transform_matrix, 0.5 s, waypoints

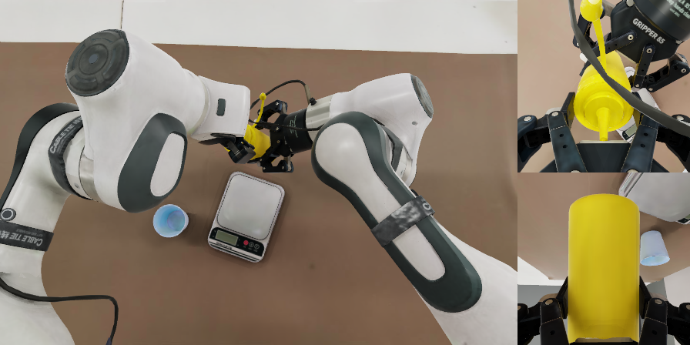R 613 8 193, -6 72 -69, -100 -9 -1, 64. L 612 29 267, 4 -34 -94, -80 -58 18, 63. Camera 458 2 872, 14 -2 -99, 1 -100 2
right matrix: 0.068 -0.996 -0.060 0.613 -0.691 -0.090 0.717 0.008 -0.719 -0.007 -0.695 0.193; gripper: 0.064
left matrix: 0.601 -0.798 0.039 0.612 -0.743 -0.575 -0.342 0.029 0.296 0.177 -0.939 0.267; gripper: 0.063

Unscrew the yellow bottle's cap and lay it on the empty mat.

right matrix: 0.059 -0.997 -0.057 0.615 -0.696 -0.082 0.714 0.004 -0.716 -0.003 -0.698 0.192; gripper: 0.024
left matrix: 0.989 0.147 0.024 0.613 0.145 -0.921 -0.360 0.025 -0.031 0.360 -0.933 0.266; gripper: 0.022
